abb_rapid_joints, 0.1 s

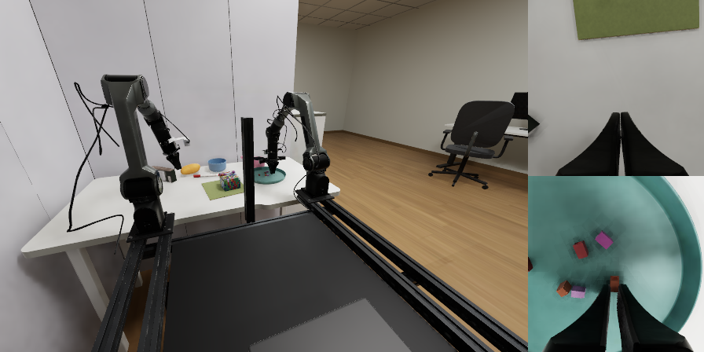R joints 6 116 -66 -2 44 2, 347 -270 23, -3 0 -100, 9 -100 0, 6. L joints -4 101 -65 -16 60 89, 308 217 132, -2 -26 -97, -100 -5 4, 0. Camera -613 165 442, 85 -34 -39, -37 -93 0
T_ROB_R: MoveAbsJ [6.5,116.1,-65.9,-2.1,43.8,2.2], vmax, fine, tool0;
T_ROB_R: g_MoveTo 6.2;
T_ROB_L: MoveAbsJ [-4.0,101.4,-64.7,-16.3,60.4,89.3], vmax, fine, tool0;
T_ROB_L: g_MoveTo 0.0;

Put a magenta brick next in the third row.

T_ROB_R: MoveAbsJ [6.5,116.8,-66.1,-2.2,43.3,2.1], vmax, fine, tool0;
T_ROB_R: g_MoveTo 3.3;
T_ROB_L: MoveAbsJ [-3.8,101.1,-65.1,-15.9,59.9,89.0], vmax, fine, tool0;
